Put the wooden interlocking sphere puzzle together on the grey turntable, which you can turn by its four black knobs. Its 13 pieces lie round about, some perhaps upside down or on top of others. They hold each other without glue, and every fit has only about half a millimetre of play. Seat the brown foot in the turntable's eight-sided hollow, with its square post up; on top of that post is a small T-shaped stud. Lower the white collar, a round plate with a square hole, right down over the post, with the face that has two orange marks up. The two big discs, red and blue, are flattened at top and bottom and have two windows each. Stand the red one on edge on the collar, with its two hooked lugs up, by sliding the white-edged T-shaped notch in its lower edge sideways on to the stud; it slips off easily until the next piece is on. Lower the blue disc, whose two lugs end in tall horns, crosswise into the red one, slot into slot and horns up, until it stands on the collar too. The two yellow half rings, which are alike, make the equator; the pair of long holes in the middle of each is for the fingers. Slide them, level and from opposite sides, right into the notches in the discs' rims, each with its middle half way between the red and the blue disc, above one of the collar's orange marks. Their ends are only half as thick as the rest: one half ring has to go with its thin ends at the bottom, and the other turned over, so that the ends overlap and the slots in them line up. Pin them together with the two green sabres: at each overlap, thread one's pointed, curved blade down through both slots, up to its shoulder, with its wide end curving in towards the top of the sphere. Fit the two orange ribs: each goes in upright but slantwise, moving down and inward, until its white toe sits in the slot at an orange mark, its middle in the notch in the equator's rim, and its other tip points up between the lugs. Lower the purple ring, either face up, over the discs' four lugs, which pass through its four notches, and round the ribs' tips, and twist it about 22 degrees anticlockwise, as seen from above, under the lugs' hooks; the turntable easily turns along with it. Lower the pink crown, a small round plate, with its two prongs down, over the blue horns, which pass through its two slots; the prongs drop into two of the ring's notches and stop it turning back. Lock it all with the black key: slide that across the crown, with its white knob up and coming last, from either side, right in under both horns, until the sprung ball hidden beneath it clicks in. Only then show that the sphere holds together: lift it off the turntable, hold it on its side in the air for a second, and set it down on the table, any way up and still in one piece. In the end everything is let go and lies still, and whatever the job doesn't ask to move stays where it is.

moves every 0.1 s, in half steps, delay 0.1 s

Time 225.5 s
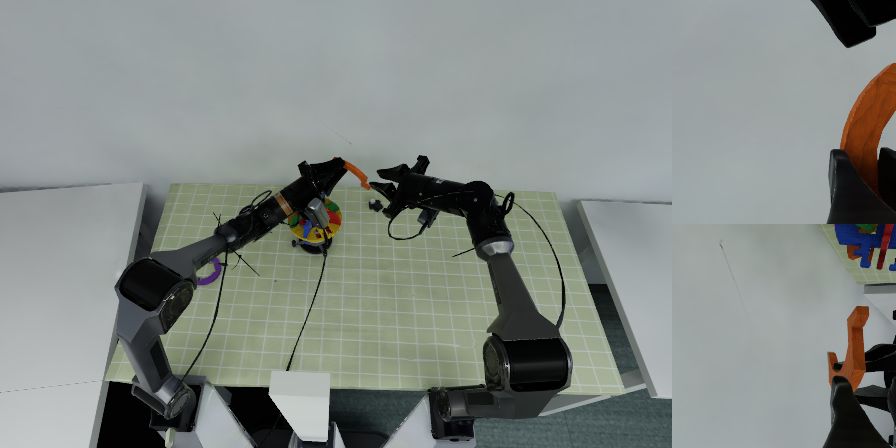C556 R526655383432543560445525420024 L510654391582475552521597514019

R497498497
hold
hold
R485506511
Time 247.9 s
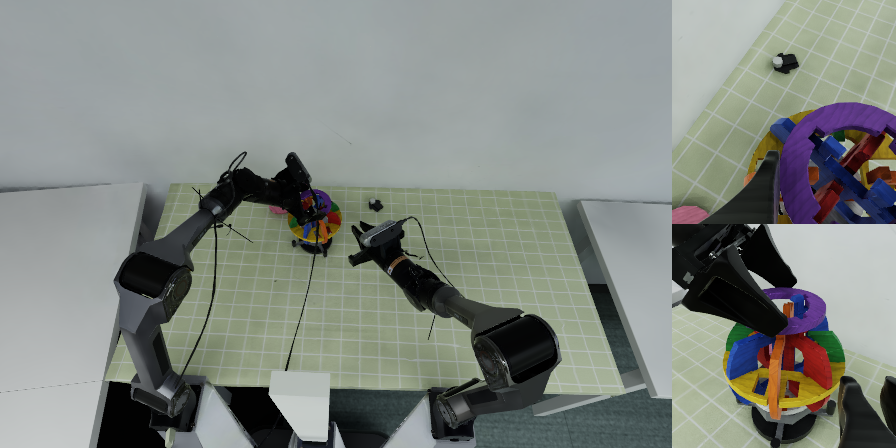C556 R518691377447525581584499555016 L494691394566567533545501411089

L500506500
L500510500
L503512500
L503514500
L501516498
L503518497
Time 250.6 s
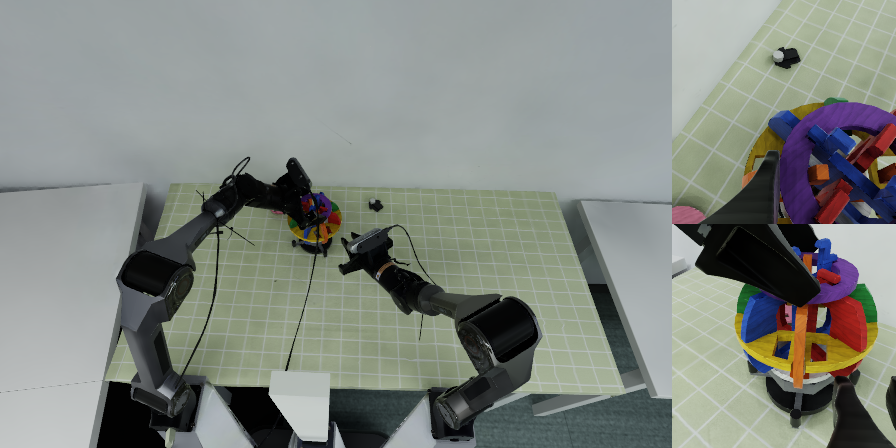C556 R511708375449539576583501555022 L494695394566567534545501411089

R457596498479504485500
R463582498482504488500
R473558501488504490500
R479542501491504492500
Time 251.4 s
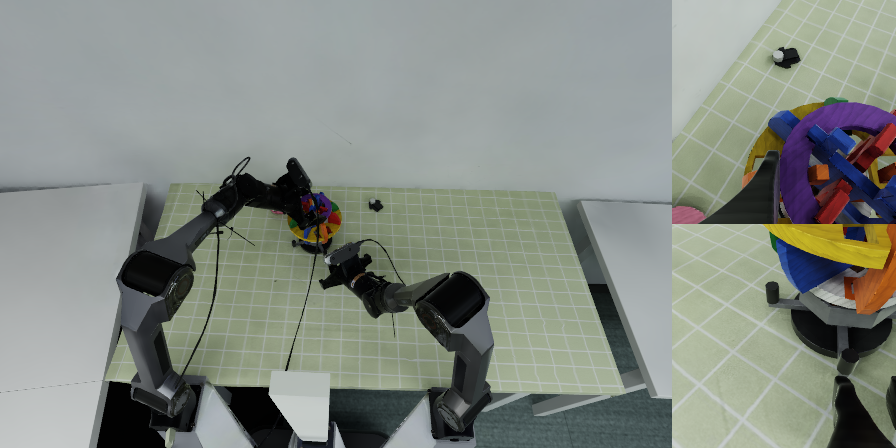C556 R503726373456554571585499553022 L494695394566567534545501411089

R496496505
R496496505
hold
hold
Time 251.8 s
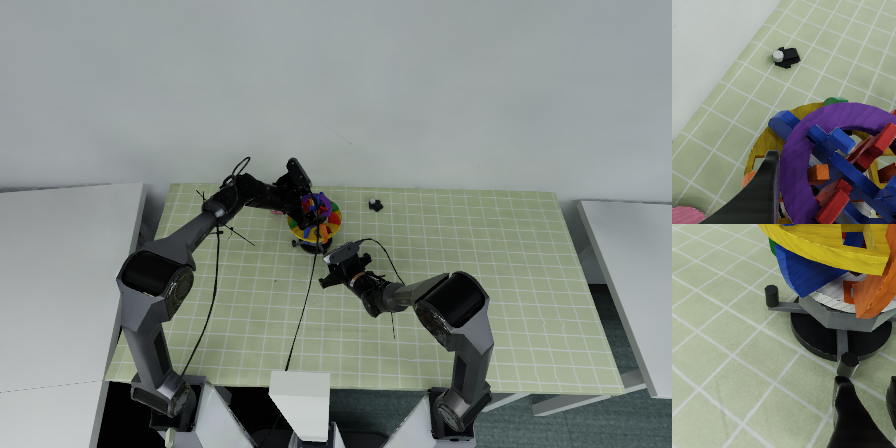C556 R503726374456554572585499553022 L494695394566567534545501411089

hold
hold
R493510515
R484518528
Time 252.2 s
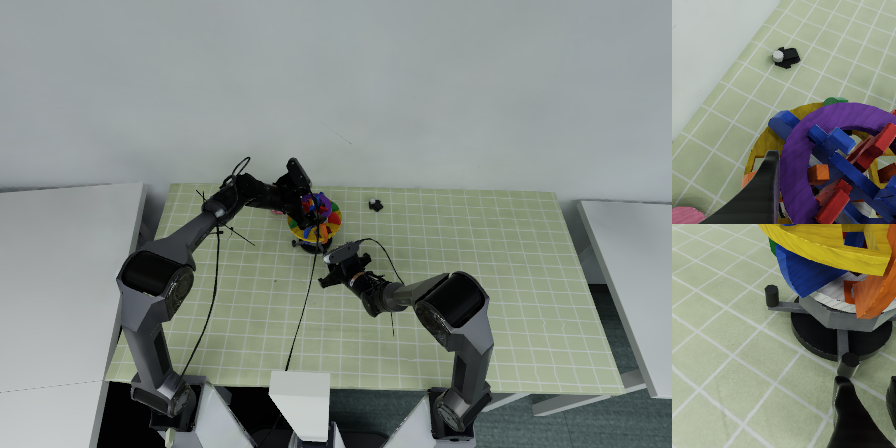C556 R502727375456554571585499553022 L494695394566567534545501411089

R482522534
R484520531
R485516527
R490514525
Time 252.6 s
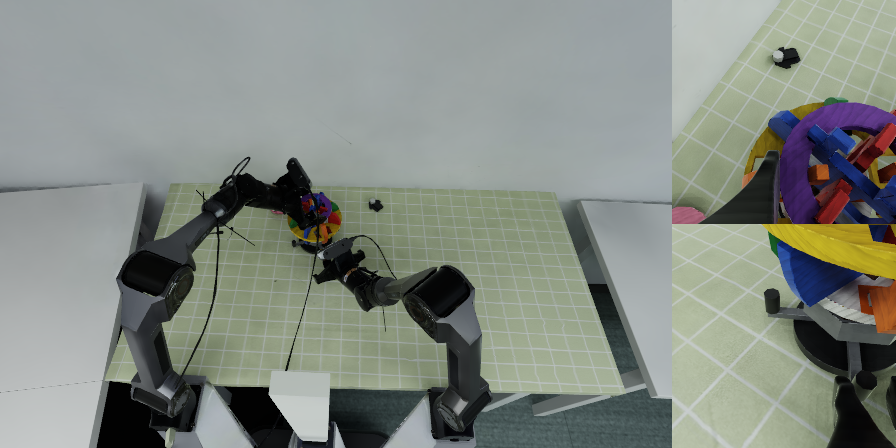C556 R499730379456554571585499553022 L494695394566567534545501411089

R494510516
R500504510
R502500504
hold
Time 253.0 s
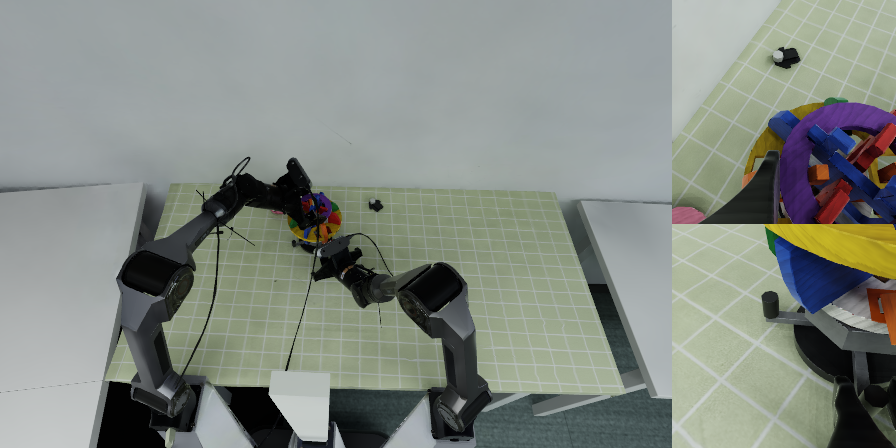C556 R498731381456554571585499553022 L494695394566567534545501411089

hold
hold
hold
R502500501499500502490
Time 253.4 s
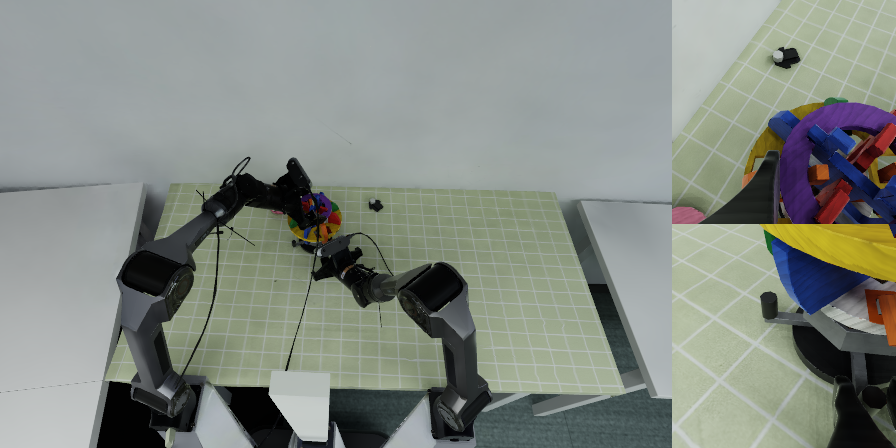C556 R498731381456554571585499553022 L494695394566567534545501411089

R500500500499500502490
R500500500500500500495
hold
hold
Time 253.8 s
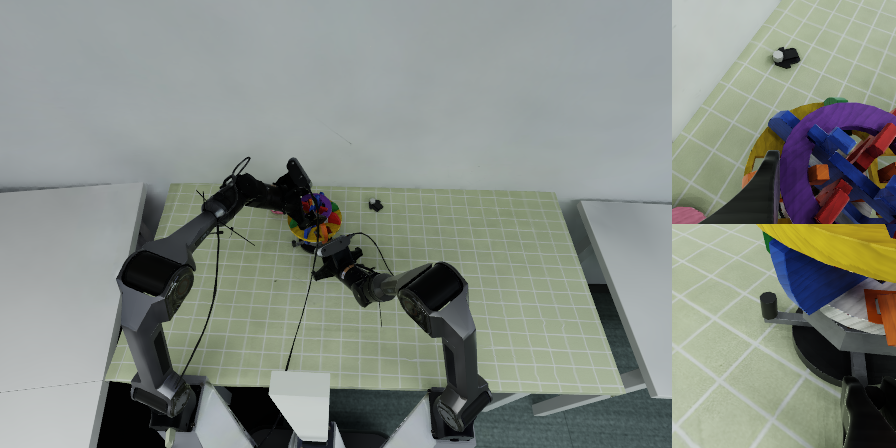C556 R498731381455555571585500553013 L494695394566567534545501411089

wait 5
L500498500500492500490
L499498502500484500490
L499500502500480500490
L497500500500478500490
L494500501500480500490
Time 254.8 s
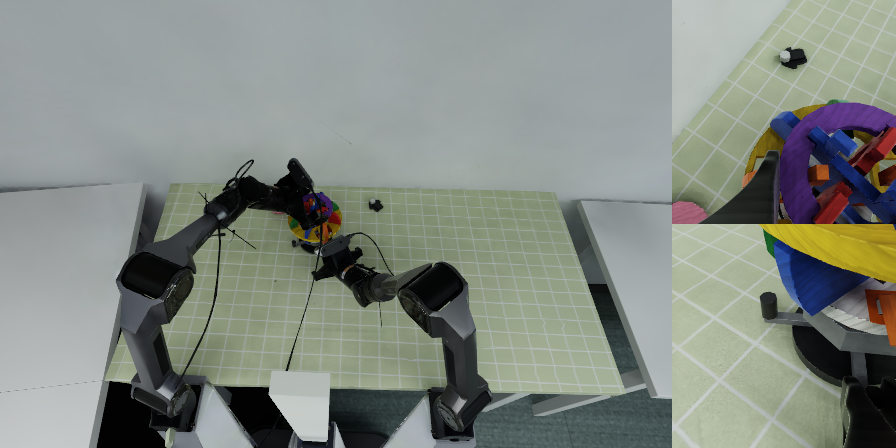C556 R498731381456555571585500553013 L495695395563567539551502414089

L494500501500480500490
L494500501500478500490
L494500501498476499490
R496500499 L500500500500500500490
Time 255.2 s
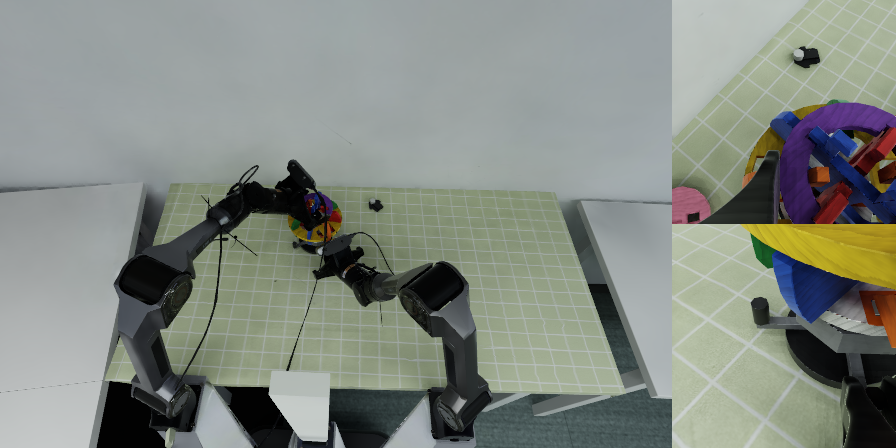C556 R499731382457555572586500552013 L495695395558567545560502420089

R494500498 L500500500500500500490
R493500496
R495500496
R495500496
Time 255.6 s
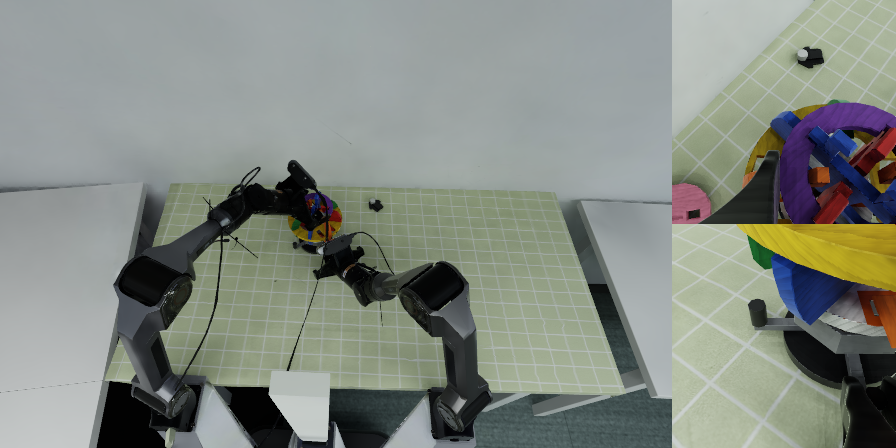C556 R499731382457555572586500552013 L495695395558567545560502420089

R495500496 L496500499498504499490
R495500496 L493502499500508497490
R495500496 L493502502500508497490
L495500503
L496500502
L495500503
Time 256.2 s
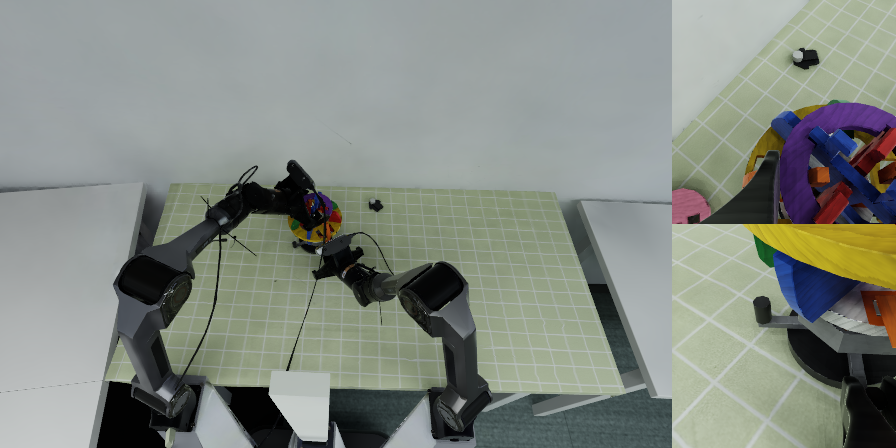C556 R499731382456555572585500552013 L495695395560567544557502418089

L495500503
L495500503
L496500502
hold
hold
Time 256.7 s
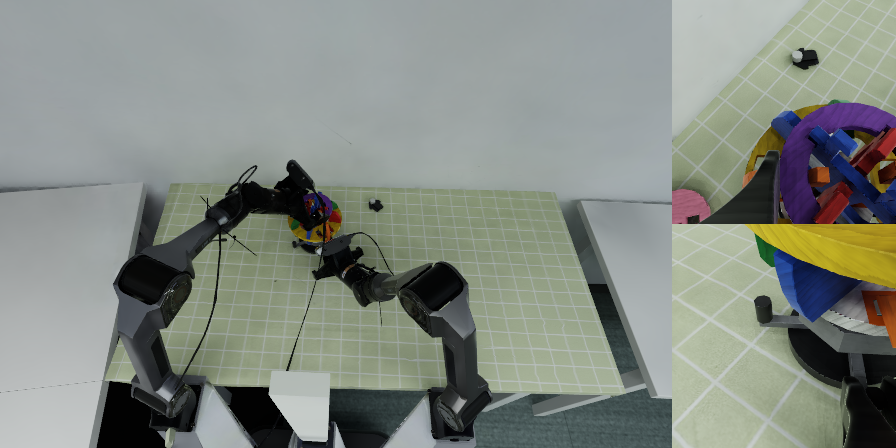C556 R498731382456555571585500552013 L495695395561567543557502418089

hold
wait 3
L498500499500506500490
L497500497500512500490
L500500497500510500490
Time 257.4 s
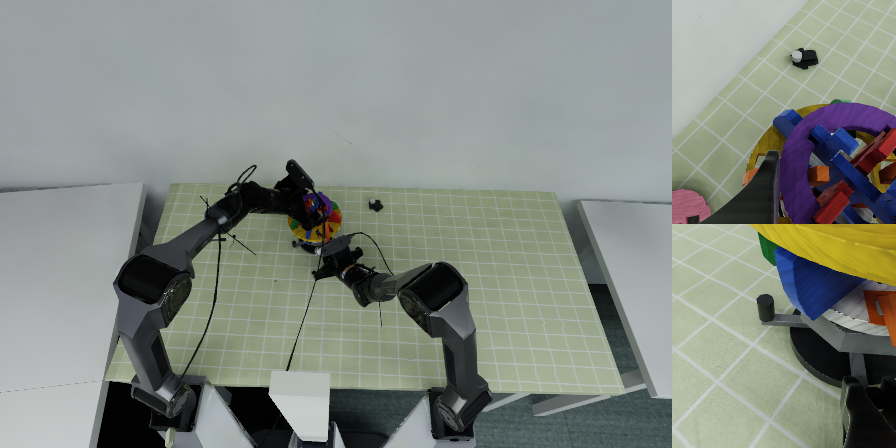C556 R498731381456554571585500553013 L494695395562566542555501417089

R503500503 L500500497500506500490
R505500504
R505500504
R503500503
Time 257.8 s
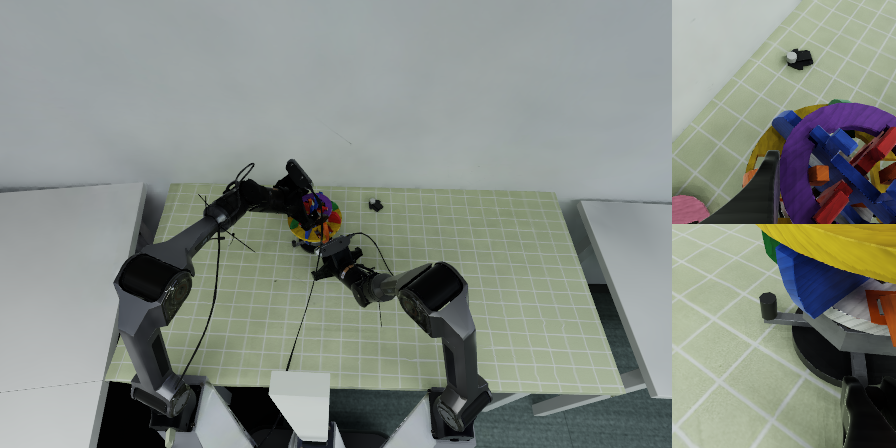C556 R498731381456554571585500553013 L494695395563566541553501415089

R503500503
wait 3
L498502499500506500490
L498500499500512500490
L498500499500510500490
hold
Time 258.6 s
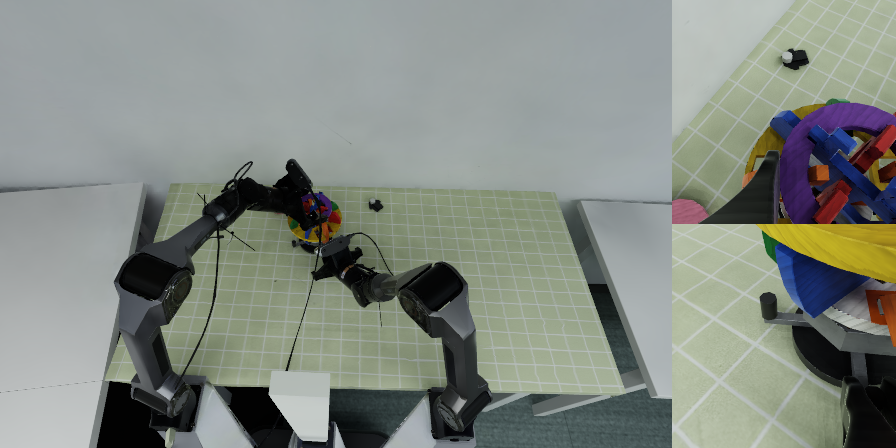C556 R498731381456554571585500553013 L494695395565566537549501413089

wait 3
L502498501
L502496501
L503494500500498500490
L503494500
L503496500
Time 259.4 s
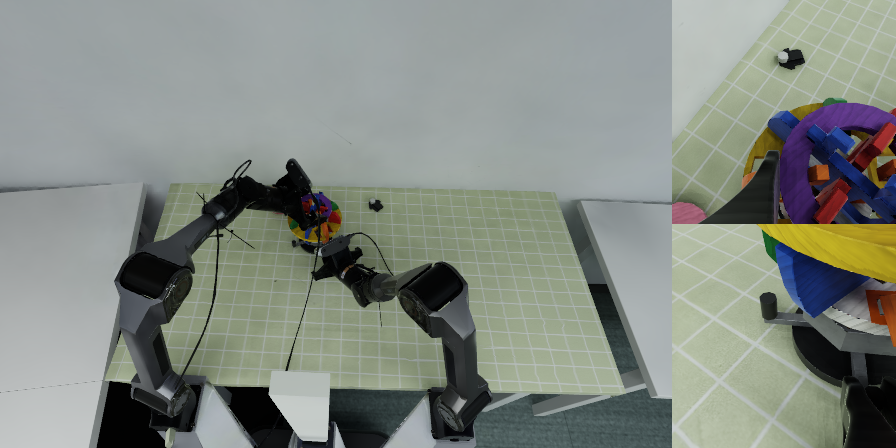C556 R498731381456554571585500553013 L494695394565566537548501413089

L502498501
L502502501
L502504501
hold
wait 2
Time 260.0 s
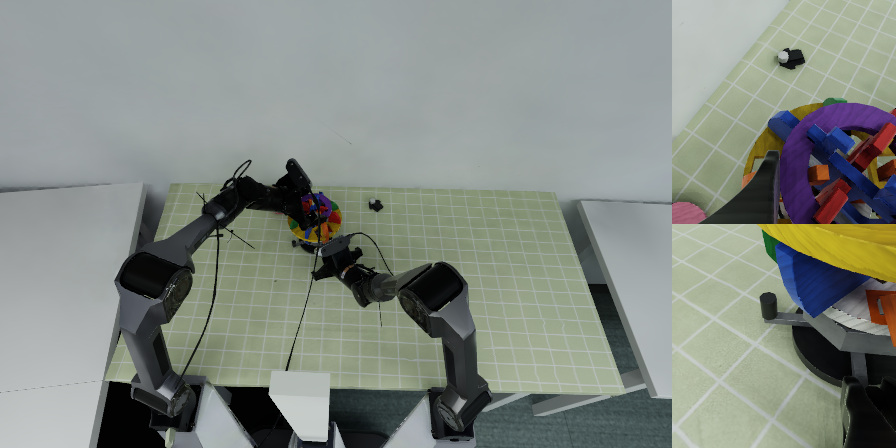C556 R498731381456554571585500553013 L494695394565566537548501412089

hold
hold
hold
hold
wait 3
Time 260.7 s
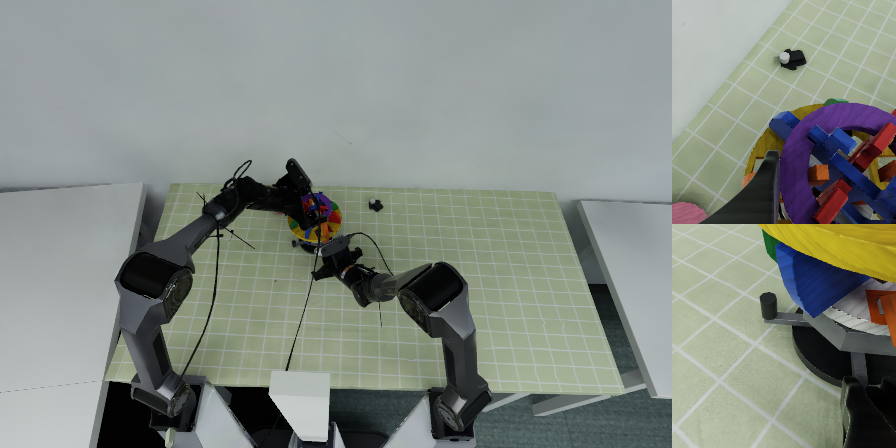C556 R498731381456554571585500553013 L494695395565566537549501413089

L500500500500490500490
L499498502500484500490
L499498502498480499490
L498498499498480499490
L498498499500476500490
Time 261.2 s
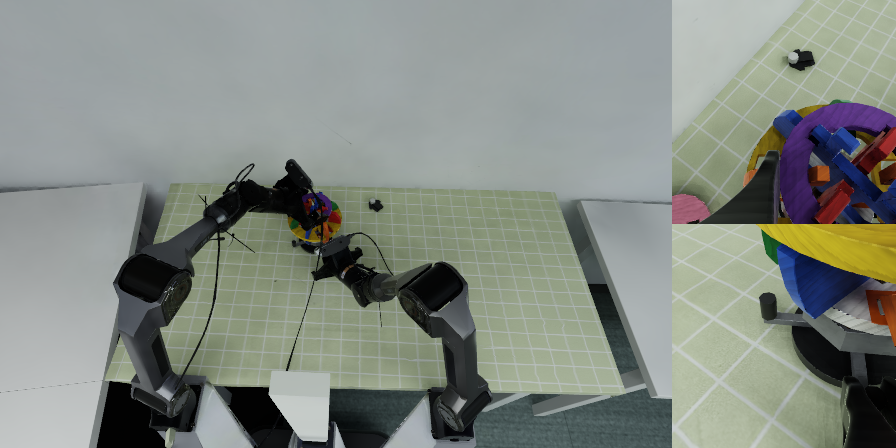C556 R498731382456554571585500553013 L494695395562566543556501417089

L499498502500474500490
L500500500500500500490
L500500500500500500490
hold
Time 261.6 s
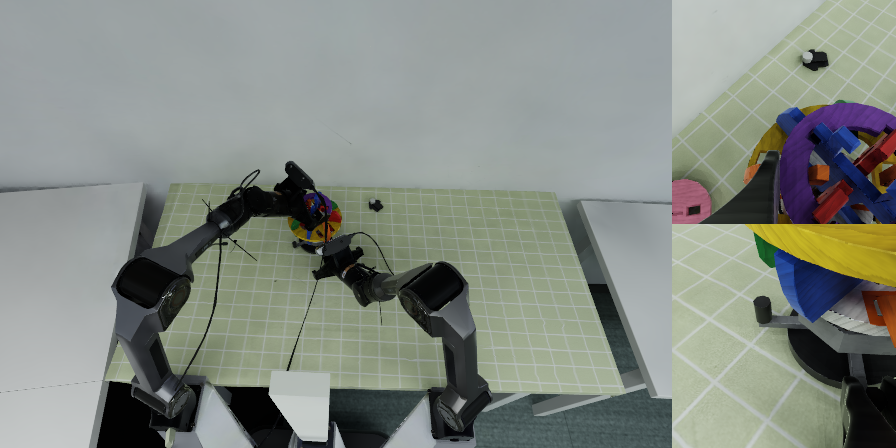C556 R498731382456554571585500552013 L494695395559566547562501421089

hold
hold
L500500500500492500490
L498502499500486500490
L498502499500480500490
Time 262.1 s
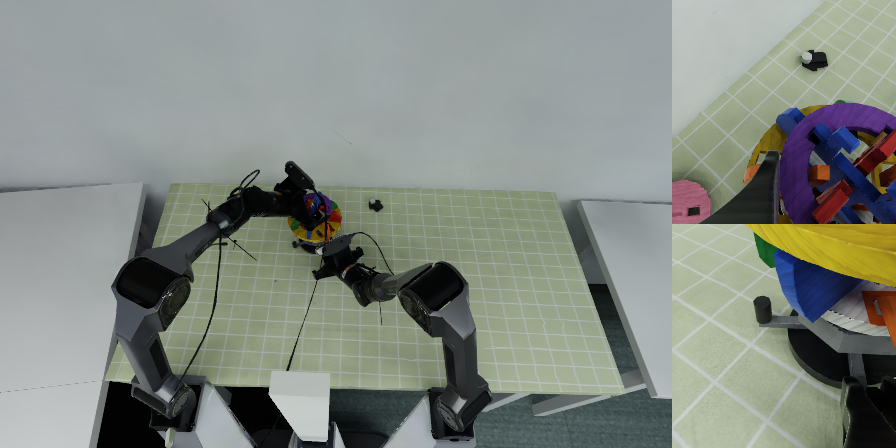C556 R498731382456554571585500552013 L494695395557566549564501423089

L500500500500478500490
L500500500498476499490
L500500500498476499490
L498500499500478500490
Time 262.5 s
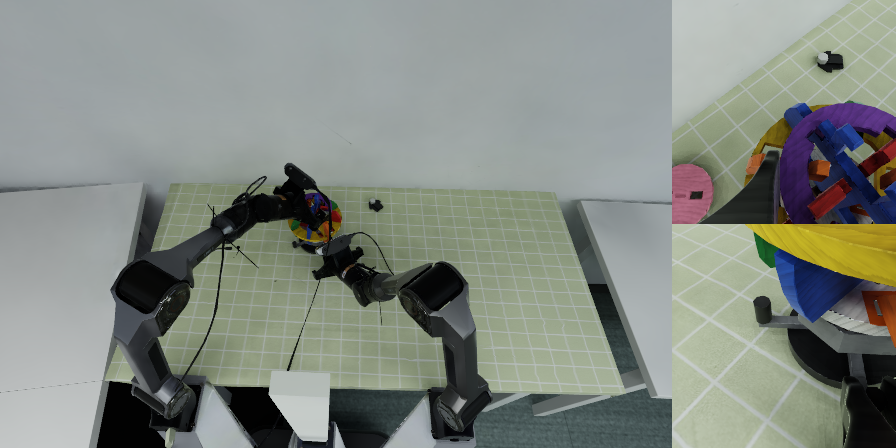C556 R498731382456554572585500552013 L494695396550566556574501432089

L498500499500478500490
L498500499500478500490
L498500499498478499490
L498502499500486500490
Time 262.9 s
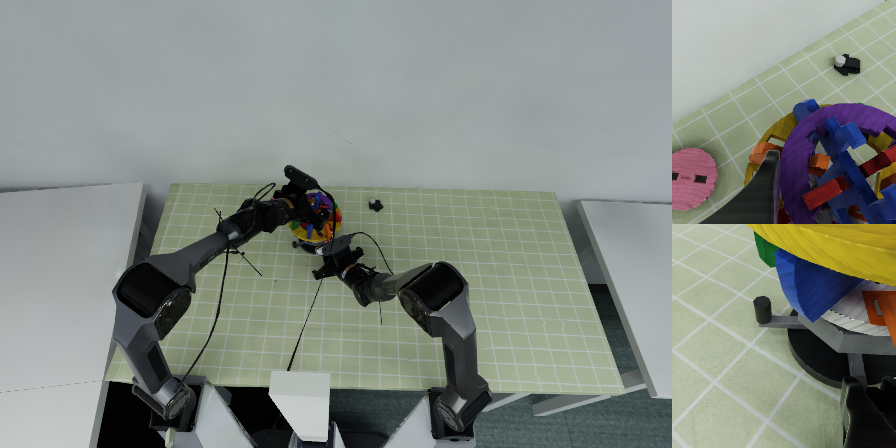C556 R498731382456554572585500552013 L494695396543566562582501442089

L498502499500492500490
hold
hold
hold
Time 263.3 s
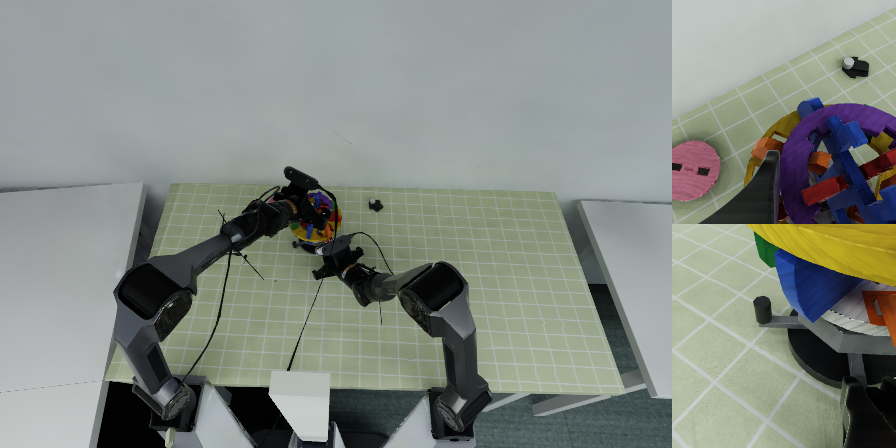C556 R498731382456554572585500552013 L494695396541566564584501445089

hold
L498500499500500500514
L500500497500500500512
L500500497500500500510
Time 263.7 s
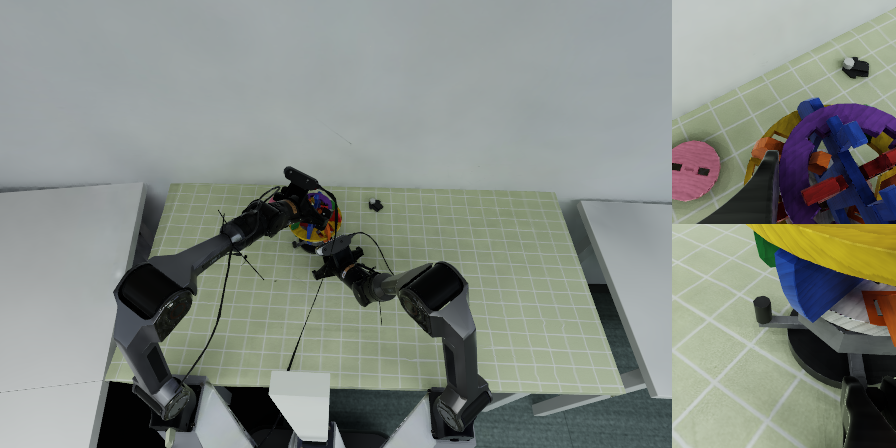C556 R498731381456554571585500553013 L494697395540567563584501445099

R503500503 L502486501
R505500504 L503482503
R505500504 L503484503
R505500504 L502484501
R505500504 L503486503
R505500504 L502486501
R503500503 L502486501
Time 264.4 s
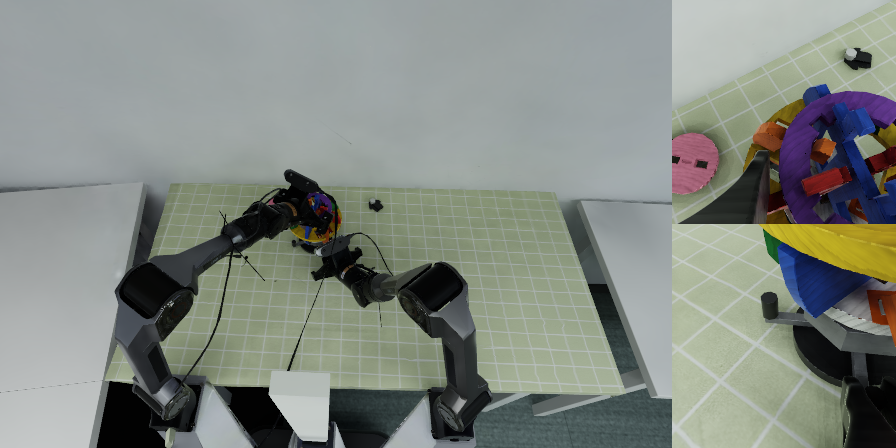C556 R498731381456554571585500553013 L494697395540567563584501445100

L502488501
L500490503
L500494503
L500494503
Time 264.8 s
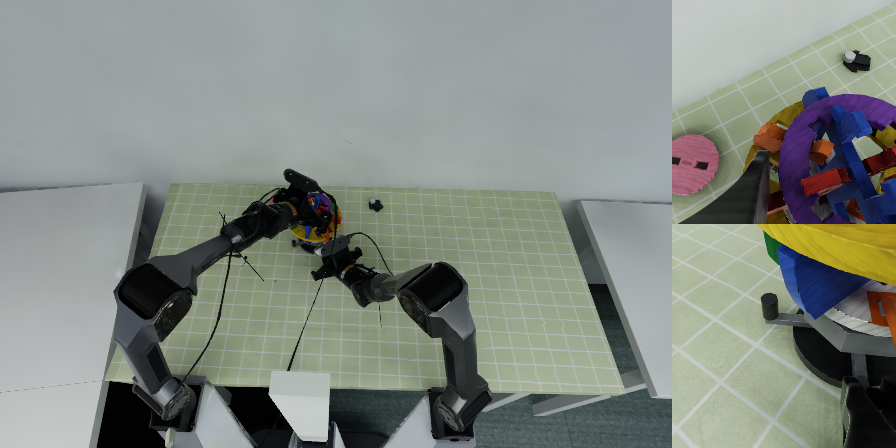C556 R498731381456554571585500553013 L494696395540566563584501445100

L500496503
L500496503
hold
hold
hold
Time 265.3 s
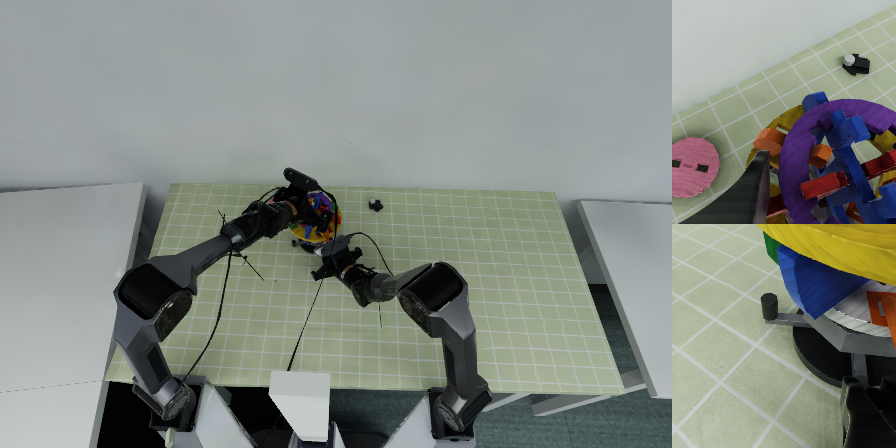C556 R498731381456554571585500553013 L494696395540566563584501445100

hold
L497494495
L492488491
L484478479
L477476468
L470474457
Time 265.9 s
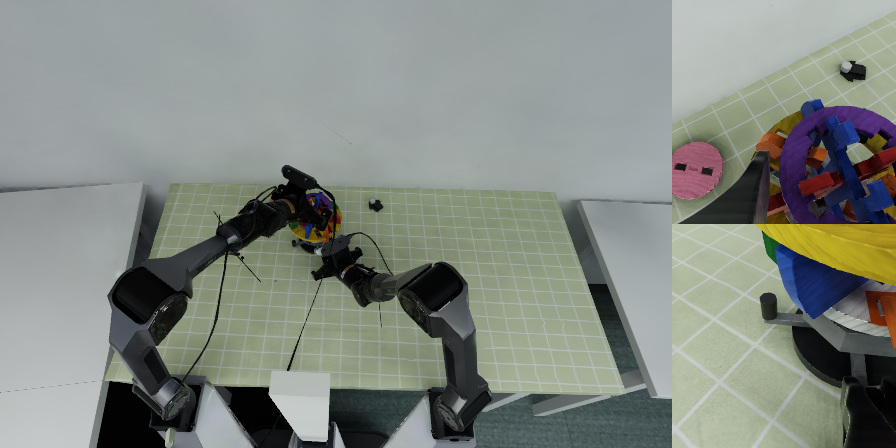C556 R498731381456554571585500553013 L492689393541564565584502445100

L468474450
L461480462496496502500
L455488476496494502500
L428500505495488506500
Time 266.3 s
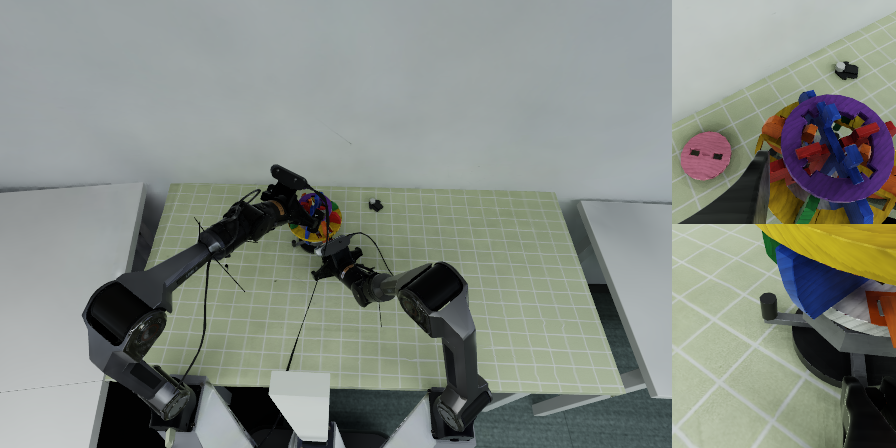C556 R498731381456554571585500553013 L488683388541563566584502446100

L400506526494482508500
L378522550490486515500
L372532563488492518500
L386548572483508520500
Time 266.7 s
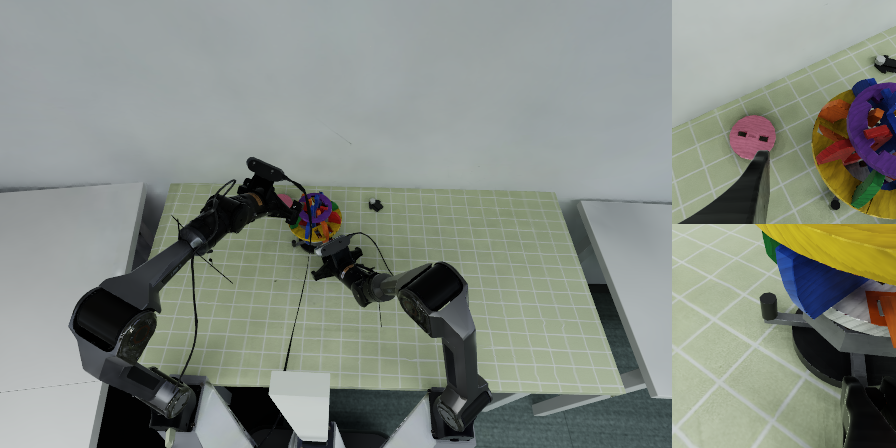C556 R498731381456554571585500553013 L470683395531567567588506453100

L403564576479520519500
L429580573480536512500
L447590567482546506500
L472600562490556497500
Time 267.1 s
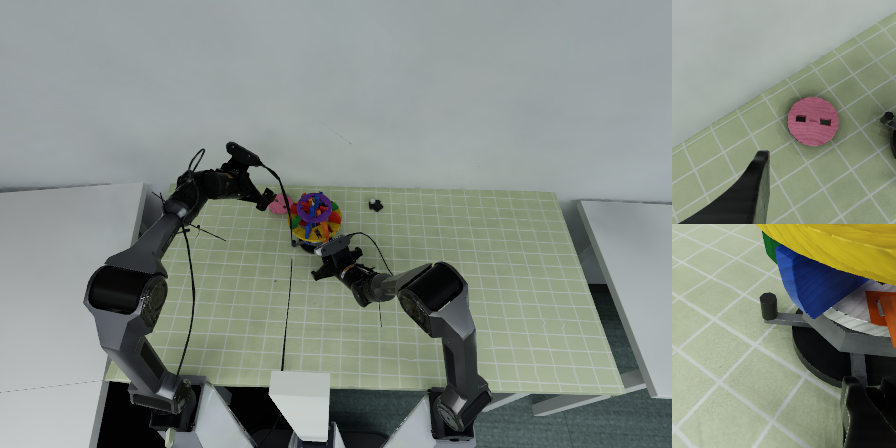C556 R498731381456554571585500553013 L455693409535575556579508440100

L487606559496562489500
L509612552503562481500
L524616543506560477500
L538602526504548480500
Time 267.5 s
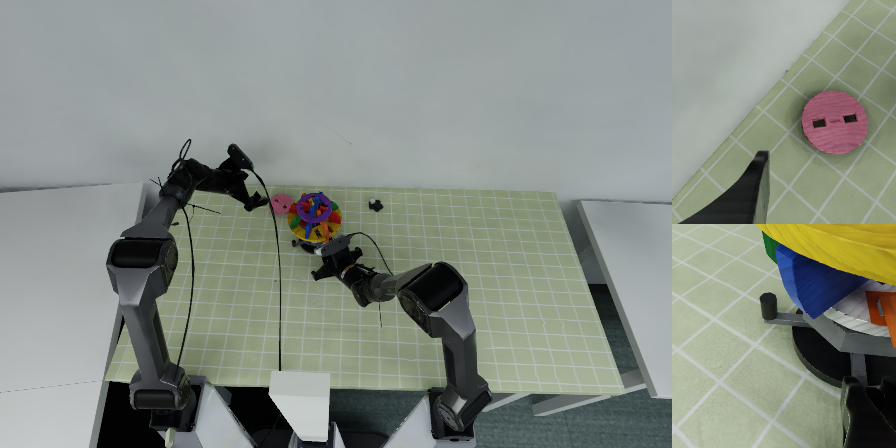C556 R498731381456554571585500553013 L453711419556572542556505417100

L547588513501538483500
L541562503499524489500
L535546498496516492500
L526528493497510495500
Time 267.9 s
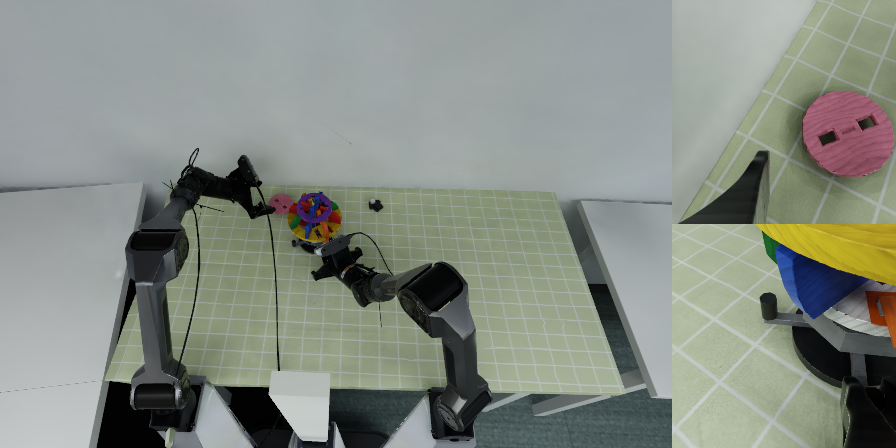C556 R498731381456554571585500553013 L458723422566568533543504410100

L519516493495506496500
L513510490495504496500
L510508490494502495500
L509510489494502495500
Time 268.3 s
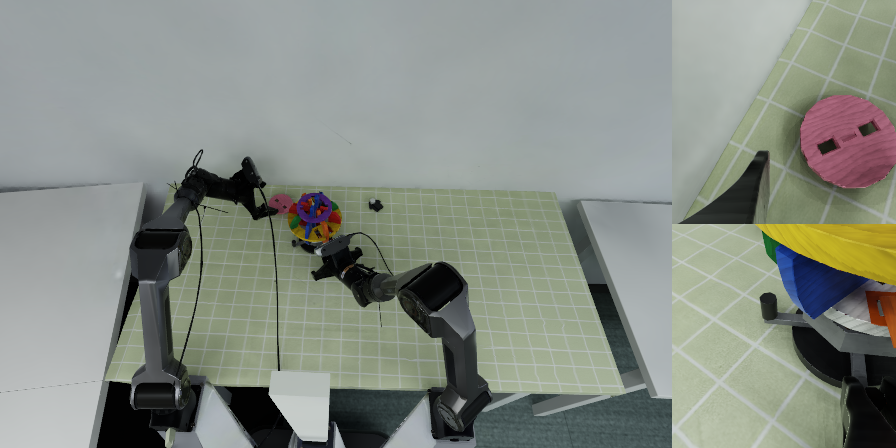C556 R498731381456554571585500553013 L459724422566567533541504409100

L509510489494502495500
L508510491495502496500
L505510494
L504508495
